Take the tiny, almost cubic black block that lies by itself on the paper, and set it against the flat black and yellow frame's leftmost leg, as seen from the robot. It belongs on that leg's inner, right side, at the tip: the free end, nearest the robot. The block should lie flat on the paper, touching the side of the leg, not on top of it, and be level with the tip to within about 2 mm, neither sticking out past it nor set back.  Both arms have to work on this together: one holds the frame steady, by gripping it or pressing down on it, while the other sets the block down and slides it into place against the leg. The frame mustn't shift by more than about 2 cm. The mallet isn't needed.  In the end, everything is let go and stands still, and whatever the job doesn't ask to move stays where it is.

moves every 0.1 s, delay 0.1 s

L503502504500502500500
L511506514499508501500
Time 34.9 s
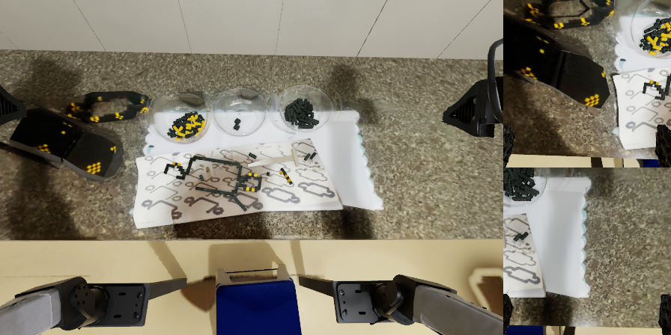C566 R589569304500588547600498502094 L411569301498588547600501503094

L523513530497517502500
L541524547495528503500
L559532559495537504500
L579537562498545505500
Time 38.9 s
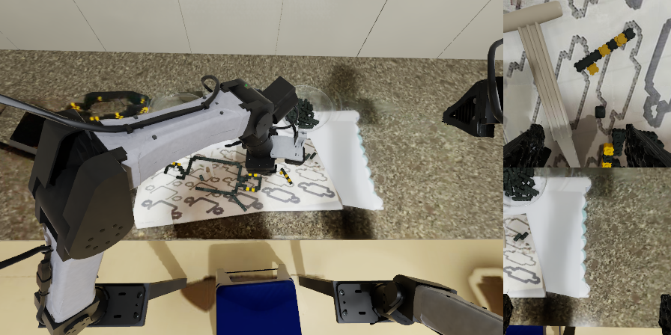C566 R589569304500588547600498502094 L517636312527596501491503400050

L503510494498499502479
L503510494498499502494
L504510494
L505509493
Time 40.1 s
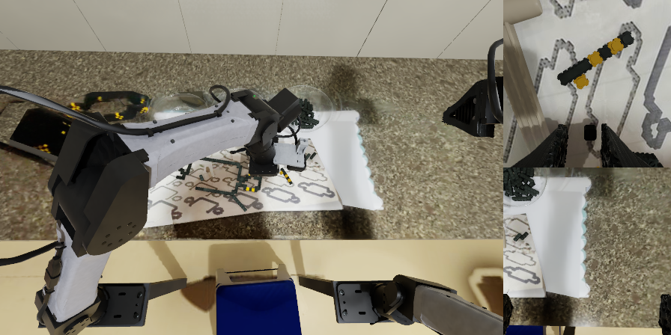C566 R589569304500588547600498502094 L519642310524597498492500400025

L501506495
L500506495
L499506495
L499506496
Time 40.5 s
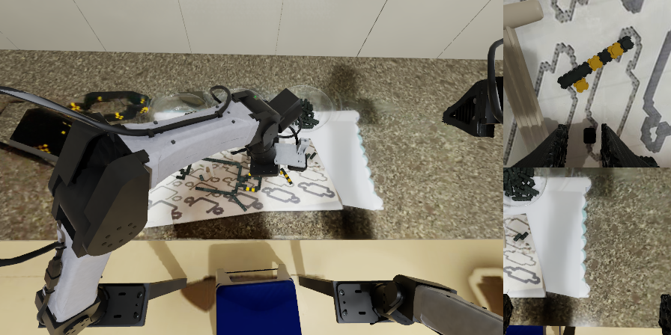C566 R589569304500588547600498502094 L519642309525597498493500400025

L499506496
L499507495
L499506496
L499507495
L499506495
L500507495499500502500
L500507495499501501500
L500507496
L500506496
L500506496
L501506496
L500506496
L500505496
L500505496
L500505496
L500505496
L500505496
L500505496
L500505496
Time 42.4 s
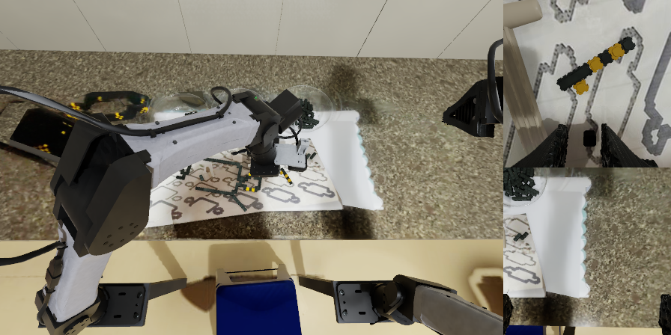C566 R589569304500588547600498502094 L519642309525597498493500400025

L500504496
L500503497
hold
hold
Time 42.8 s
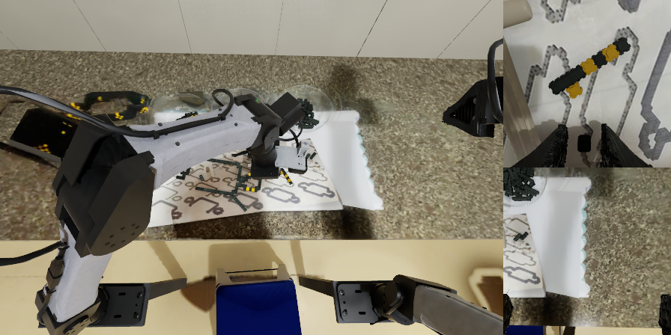C566 R589569304500588547600498502094 L520643308524597497492499400025

hold
L499500500500500500495
L500500500500500500495
L500499500500500500494
L500499500500500500494
L500499500500500500494
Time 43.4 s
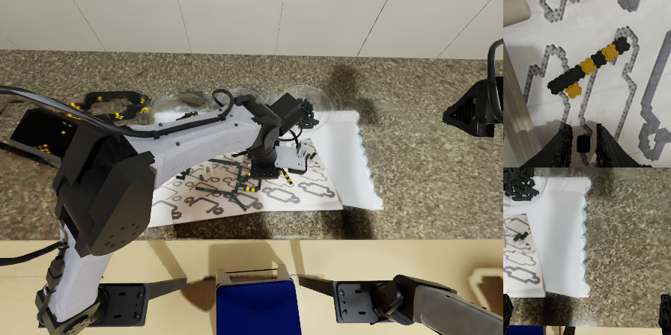C566 R589569304500588547600498502094 L520644308524597497492499400017

L500499500500500500494
L500499500500500500495
L500499500500500500495
L500499500500500500495
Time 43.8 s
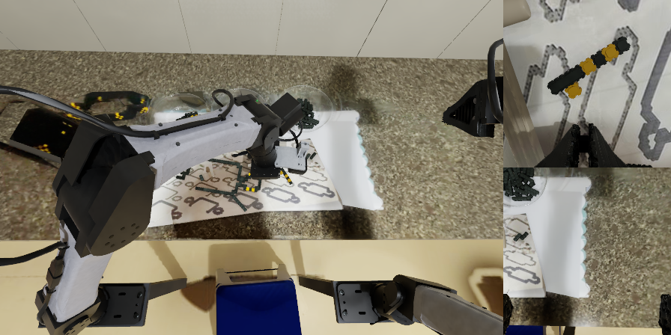C566 R589569304500588547600498502094 L520644308524597497492499400007

L500499500500500500495
hold
R493504507499500502488 L496490502
R485509514497500504488 L492480503500500501507
R476515522496501506482 L481473507
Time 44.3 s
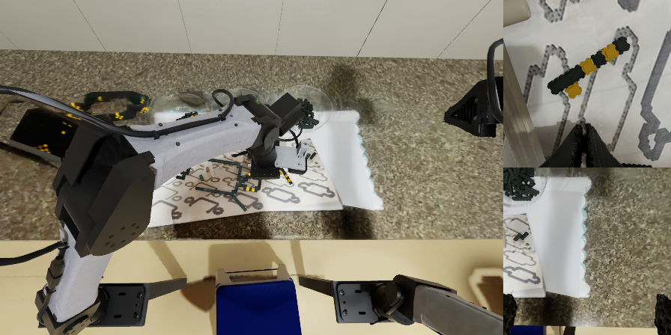C566 R589570304500589546600499503086 L520644308524597497492499400006

R470517527495502507488 L470466509500501502500
R471515527497504507493 L465462511501502502500
R470515525497505507487 L458458512502502502500
R469514524498506506488 L455458510502503501500
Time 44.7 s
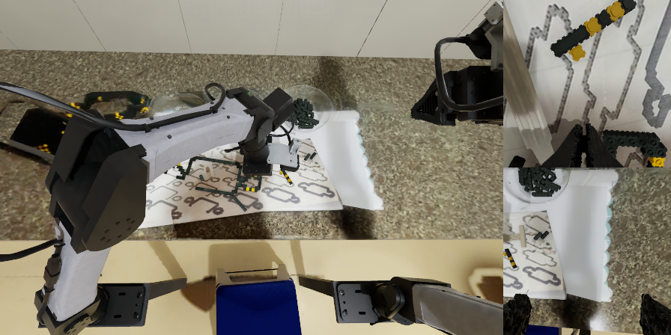C566 R579576311493592539600506505068 L513642310520598495492496400006

R467516524497506506494 L451462506502503502500
R478511519498506504500 L462471502501503503500
R478512517498506503488 L461476500500503503500
R474512516498506503488 L458479499500504503500
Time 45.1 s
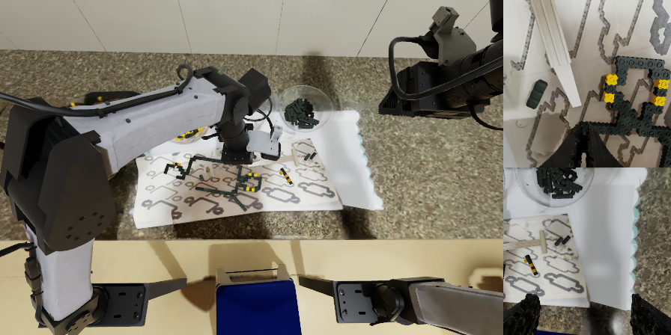C566 R569582316488593534599512503056 L501636314519598495491497400006

R466516517497505503493 L449478498500504504500
R475513515498505502500 L459476500501503503500
R476513514498506502488 L459476499502503502500
R474513512498506502488 L457480496502504503500
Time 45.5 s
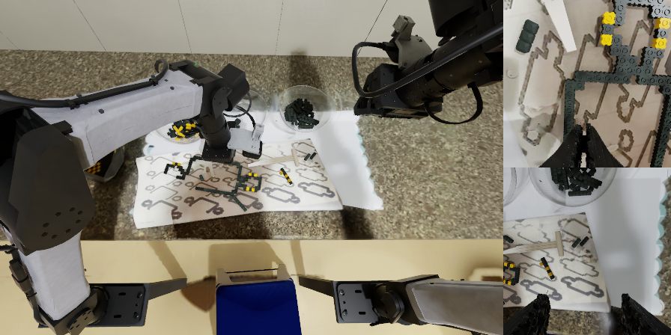C566 R559588319486595529599514501044 L490635314517598492490494401006

R465517512497505502493 L450483492501504504500
R474513511498504501500 L461482496502503503500
R475513510498505501488 L459483496502503503500
R473513508498506500488 L457486493502504503500
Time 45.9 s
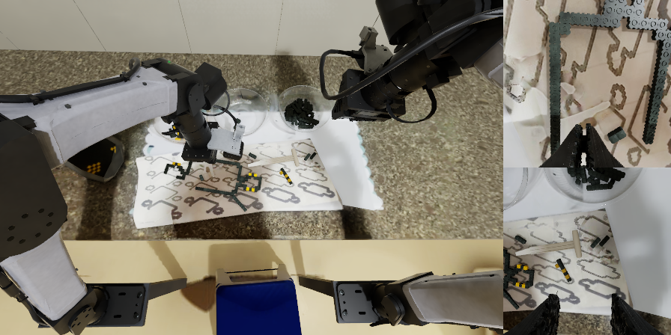C566 R549593320485596524599516499032 L480635313516598490488492401006

R466517508497505500494 L450489490501504504500
R472513507498504500500 L460487494502503503500
R474512507499505500488 L464488496503503503500
R472511506500506500488 L466491494504504503500
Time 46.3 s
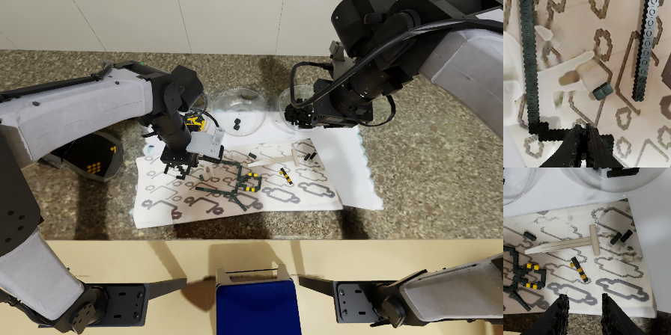C566 R540600320485597518599516496021 L468635310514598487487489401006

R466515505499505500493 L462495490504504503500
R472512505499504500500 L470492496505503502500
R474513504499505500488 L475493502507502502500
R472513503500505500488 L481496504508502501500
